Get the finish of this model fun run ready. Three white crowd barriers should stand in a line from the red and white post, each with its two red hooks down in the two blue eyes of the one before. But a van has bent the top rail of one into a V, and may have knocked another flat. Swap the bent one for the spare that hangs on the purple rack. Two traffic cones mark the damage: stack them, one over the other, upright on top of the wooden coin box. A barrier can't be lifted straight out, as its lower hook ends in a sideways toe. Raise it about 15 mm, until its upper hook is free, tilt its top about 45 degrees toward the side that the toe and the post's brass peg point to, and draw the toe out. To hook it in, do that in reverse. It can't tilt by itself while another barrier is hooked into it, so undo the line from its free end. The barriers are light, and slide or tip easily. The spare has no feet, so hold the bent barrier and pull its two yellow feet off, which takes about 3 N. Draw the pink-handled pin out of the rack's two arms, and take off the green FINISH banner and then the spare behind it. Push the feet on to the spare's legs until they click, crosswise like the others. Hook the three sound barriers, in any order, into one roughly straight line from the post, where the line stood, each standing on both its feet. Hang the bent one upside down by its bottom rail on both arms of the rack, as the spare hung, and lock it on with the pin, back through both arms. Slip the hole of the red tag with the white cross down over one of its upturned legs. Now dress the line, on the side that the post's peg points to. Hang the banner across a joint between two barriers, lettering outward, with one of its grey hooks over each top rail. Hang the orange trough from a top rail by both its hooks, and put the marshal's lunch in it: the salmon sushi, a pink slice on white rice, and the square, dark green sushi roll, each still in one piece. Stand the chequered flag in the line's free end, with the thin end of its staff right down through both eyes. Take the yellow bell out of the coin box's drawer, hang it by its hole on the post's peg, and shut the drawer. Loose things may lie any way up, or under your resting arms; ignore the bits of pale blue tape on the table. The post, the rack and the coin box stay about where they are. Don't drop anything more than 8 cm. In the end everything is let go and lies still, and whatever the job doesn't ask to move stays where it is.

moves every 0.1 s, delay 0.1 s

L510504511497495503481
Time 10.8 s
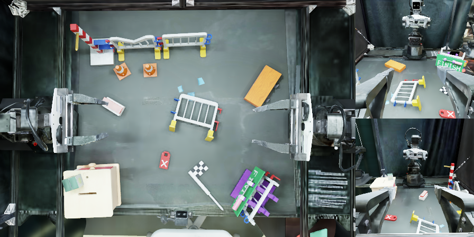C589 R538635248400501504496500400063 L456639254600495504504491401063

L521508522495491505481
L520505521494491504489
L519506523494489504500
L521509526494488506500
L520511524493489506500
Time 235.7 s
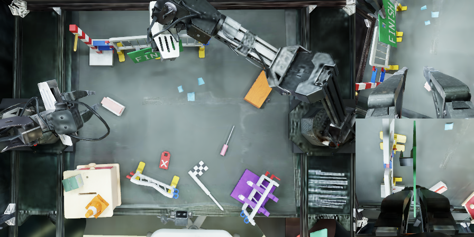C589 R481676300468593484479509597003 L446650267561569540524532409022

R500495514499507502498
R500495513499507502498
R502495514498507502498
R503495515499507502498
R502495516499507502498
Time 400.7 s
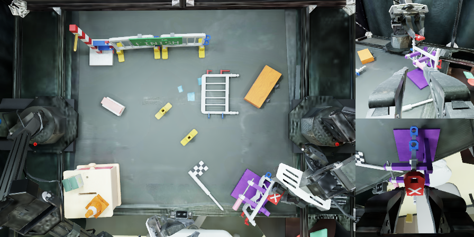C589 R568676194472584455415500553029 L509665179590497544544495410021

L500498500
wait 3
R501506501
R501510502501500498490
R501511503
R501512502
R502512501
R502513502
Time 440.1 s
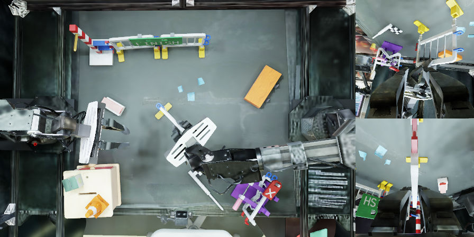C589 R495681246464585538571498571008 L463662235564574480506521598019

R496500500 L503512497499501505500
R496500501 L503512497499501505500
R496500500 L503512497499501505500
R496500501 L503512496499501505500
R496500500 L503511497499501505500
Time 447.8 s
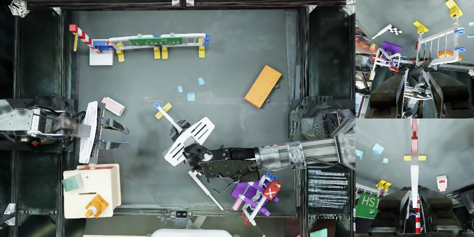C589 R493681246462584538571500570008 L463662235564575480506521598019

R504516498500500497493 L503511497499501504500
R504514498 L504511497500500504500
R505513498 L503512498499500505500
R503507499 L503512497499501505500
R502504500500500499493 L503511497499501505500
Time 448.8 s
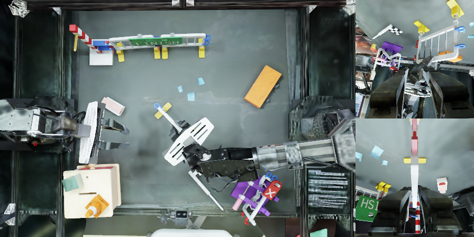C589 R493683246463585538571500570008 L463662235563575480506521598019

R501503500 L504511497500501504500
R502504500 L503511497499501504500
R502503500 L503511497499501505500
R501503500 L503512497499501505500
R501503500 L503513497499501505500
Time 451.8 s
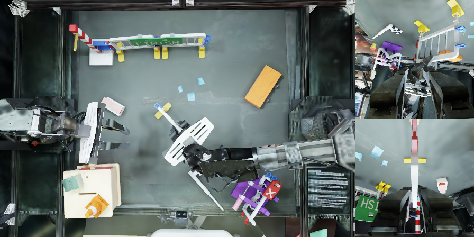C589 R493683246463585538571500570008 L463662235564574480506521598019

R501503500 L503511497499501505500
R501503500 L503512497499501505500
R501503500 L503511497499501504500
R501503500 L503511497499501504500
R501503500 L503512497499500505500
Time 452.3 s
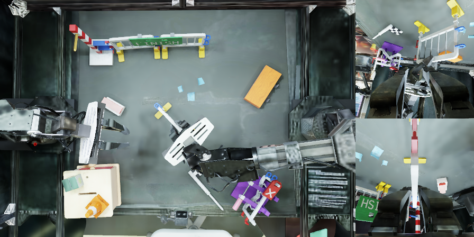C589 R493683246463585538571500570008 L463662235563575480506521598019

R501503500 L503512498499500505500
R502503500 L503512498500500505500
R502503500 L503512497500501505500
R501503500 L503511497499501504500
R501503500 L503511497499501504500
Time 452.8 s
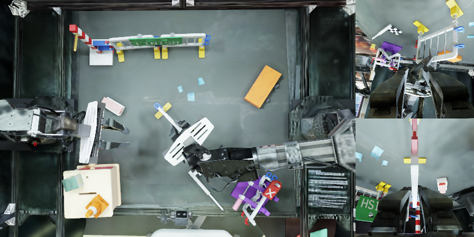C589 R493683246463585538571500570008 L463662235564575480506521598019

R501503500 L503511496499501505500
R501503500 L503512497499501505500
R501503500 L503512497499501505500
R501503500 L503511497499500504500
R502506500 L503512498500500505500
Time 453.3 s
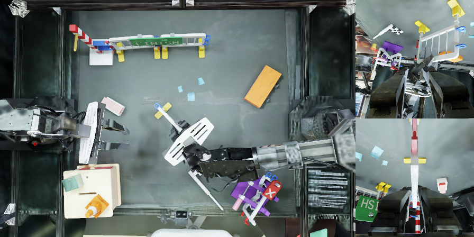C589 R493683246463585538571500570008 L463662235564574479507521597019

R502508500 L503512498500500505500
R503511501 L503512498499501505500
R503513501500500498493 L503511497499501504500
R503512501 L503511497499501505500
R502512502 L503512497500500505500
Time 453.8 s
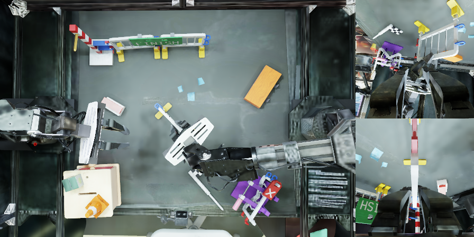C589 R493685246463585538571499571008 L463662235564574480506521598019

R502513502 L503512497500500505500
R501512503 L504511497499501504500
R502513502 L503510496499501504500
R503513503 L503511497499501504500
R503514503 L503512497499501505500
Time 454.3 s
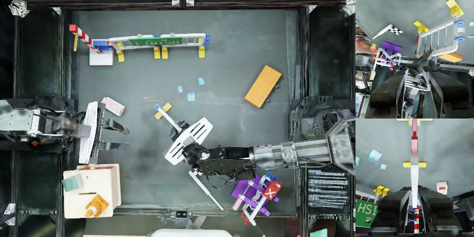C589 R493688246462585538570499571008 L463662235564575480506521598019

R503515503 L503512497499501505500
R500500500500500500493 L503512497499500505500
R500500500 L503512498500500505500
R501503500 L503512498500501505500
R501502501 L504511497499501504500
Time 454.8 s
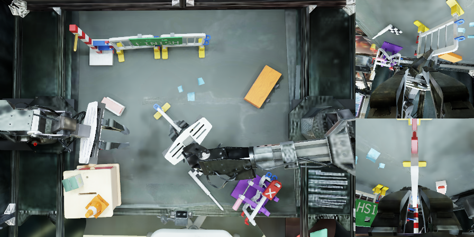C589 R492688246461584538570500572008 L463662235563575480506521598019

R501502501 L504510497499501504500
R500502501 L503511497499500505500
R501503501 L503512498499500505500
R501503500 L503512498500500505500
R501502500 L503511497499501504500
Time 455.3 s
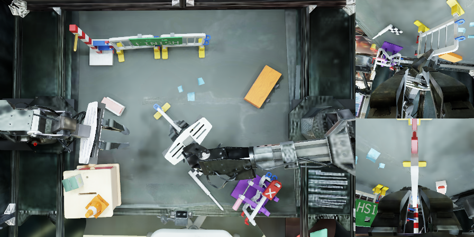C589 R492688246461584538570500572008 L463662235563575480506521598019

R501502500 L503511497499501504500
R501503501 L503511497499501504500
R501502501 L503512498499500505500
R501502500 L503512498500500505500
R500487500500501501493 L511505509501497504500
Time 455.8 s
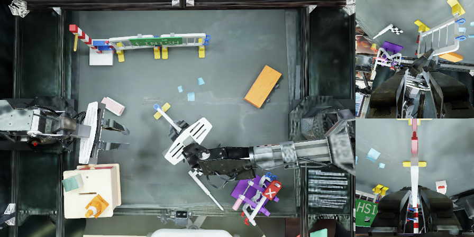C589 R492688246461584538570500572008 L463662235564574480507521598019

R500474500 L519499520501494504500
R499473500 L519499519500494504500
R510473502499505502493 L517495522501494503500
R521477504499509501493 L517490525501493502500
R529476505500512500493 L519486531502492501500
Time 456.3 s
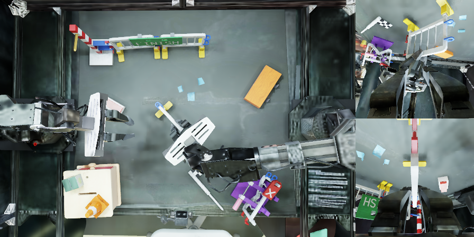C589 R494681247463584539573500568008 L468657242565574486499518598019

R533480505500513500493 L518484533502491501500
R533482505500514501493 L517485534502491501500
R533484507501514501493 L516486534501492501500
R521490504501508500493 L512494522500495502500
R519493505501509500493 L510495523501495502500
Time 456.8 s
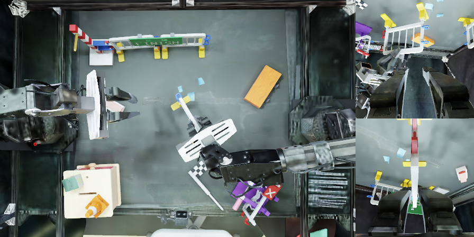C589 R508672250472584546586501551008 L473647258569572499486515598019

R522494507501512501493 L511491527502494501500
R525492509502513502493 L512487534502492501500
R526494512502516502493 L511487536502491501500
R528496516503519502493 L509488535502492501500
R526500519503521503493 L508495524500495502500
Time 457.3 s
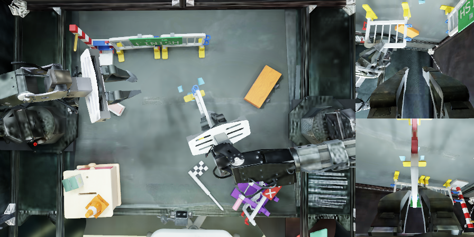C589 R516669254479583552595503532008 L475639269571570509477511597019

R524503522504522503493 L508502512499498503500
R521508523505522503493 L507508502499500503500
R520511523506522502493 L506511499499501503500
R520511522506521503493 L506510498499501503500
R520511521507521503493 L506511499498501503500
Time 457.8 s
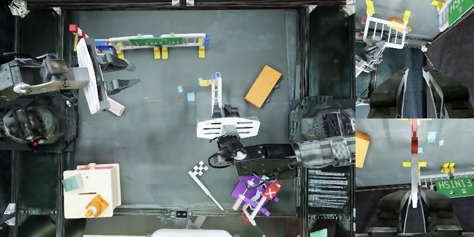C589 R525670263493579561600509500008 L475637273571569513473510596019

R520509521507521503493 L506512499498501504500
R520508520508521504493 L506512498498501504500
R521507520508520504493 L507512498498501503500
R521507520509520504493 L507512499498501503500
R521506519510519505493 L507512499498501504500
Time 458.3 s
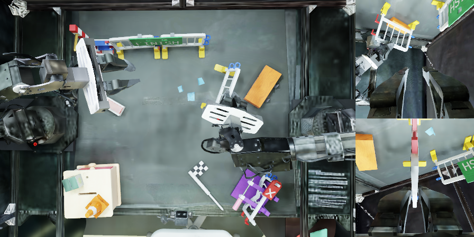C589 R532672272507572569593520470008 L475636273571569513473510596019

R521505518510519505493 L506512499498501504500
R520504518510519505493 L506512498498501504500
R521504518511519505493 L507511499498501503500
R521504518511518506493 L507511499499501503500
R521502517512518506493 L507512499498501503500
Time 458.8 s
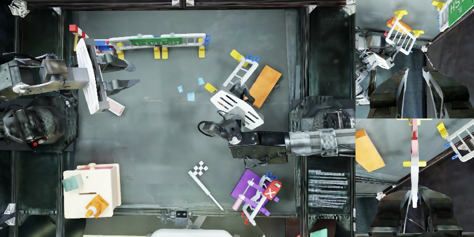C589 R541672280521564574577536448008 L475636273571569513474510596019

R521502516513517506493 L507512499498501503500
R521502516513517506493 L506513499498501504500
R520501515513516507493 L506513499498501504500
R521500515514516507493 L507513499498501504500
R520501515515516507493 L507513499498501504500
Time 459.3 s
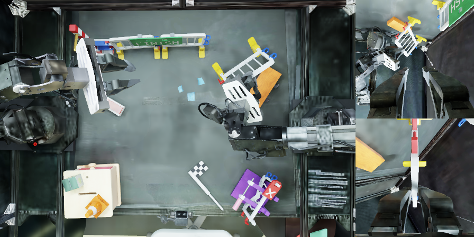C589 R549671286532554578555556438008 L475636273571569512474510596019

R518501515515515507493 L507513499498501504500
R512504515515514508493 L507512499499501503500
R507507515516514508493 L506512499499501504500
R501512516516513509493 L507513498498501504500
R497515517517513509493 L507513498498501504500
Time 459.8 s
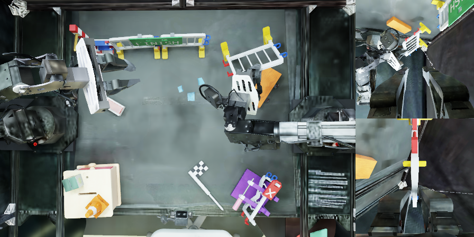C589 R554672292543543579531576442008 L475636273571569513473510596019

R492519518516512509493 L507512499498501504500
R490520517515510508493 L507512499498501504500
R491517514512507507493 L506512499498501503500
R493515511509505505493 L507512499498501503500
R494513510508504504493 L507512499498501503500
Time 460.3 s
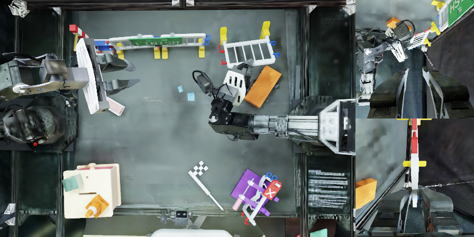C589 R552679298551533580513589456008 L475636273571569513474510596019

R495511509507503504493 L507512499498501504500
R496509508506503503493 L507513499498501504500
R496507507505502502493 L507513499498501504500
R497507507504502502493 L507511499499501503500
R497507507504502503493 L507511499499501503500
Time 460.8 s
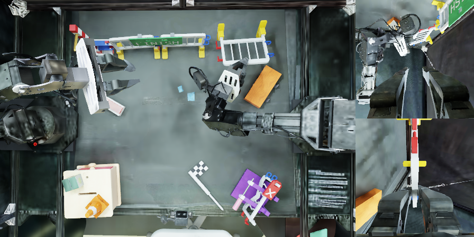C589 R550683301552529580507592462008 L475636273571569513474510596019

R498506507504502503493 L507512499498501503500
R499503505504502502493 L507513498498501504500
R499501504503501501493 L506513499498501504500
R500499503 L506513499498501504500
R501498501 L507512499498501504500
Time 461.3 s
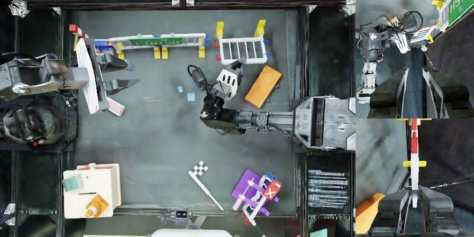C589 R549685302553528580505593464008 L475636273571569513474510596019

R501498501 L507512498498501504500
R501497502 L507513499498501504500
R501498502 L507511499498501503500
R501498502 L507512499498501503500
R501498501 L507512499498501503500
R501497501 L507512499498501504500
R501498501 L507513499498501504500
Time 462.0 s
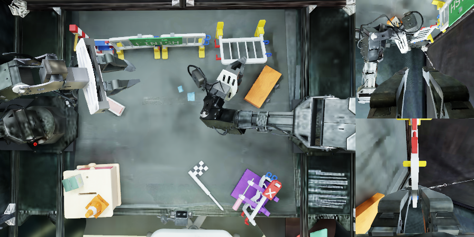C589 R549685302553528580505593464008 L475636273571569513474510596019

R501498501 L507513499498501504500
R501498502 L507511499499501503500
R501498502 L507511499499501503500
R501498501 L507512499498501504500
R501498502 L506512499498501504500
R501498501 L507513499498501504500
R501498501 L507512499498501503500
R501498502 L507512499498501503500
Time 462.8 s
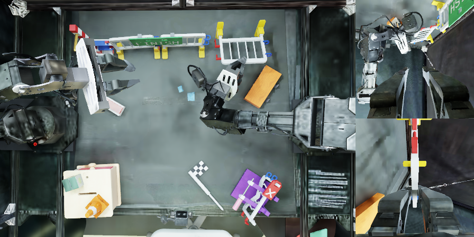C589 R549685302553528580505593464008 L475636273571569512474510596019

R501498502 L507512500499501503500
R501498502 L507512499499501504500
R501498502 L507513499498501504500
R501498502 L506512499498501504500
R501498501 L507512499498501504500
R501499501 L507512499498501504500
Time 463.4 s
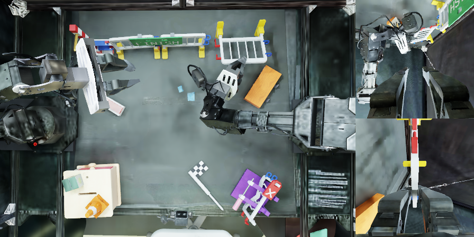C589 R549685302553527580504594465008 L475636273571569513474510596019

L507512499498501503500
L507511499498501503500
L507512499498501503500
L507513499499501504500
L507512499499501503500
L507512499498501504500
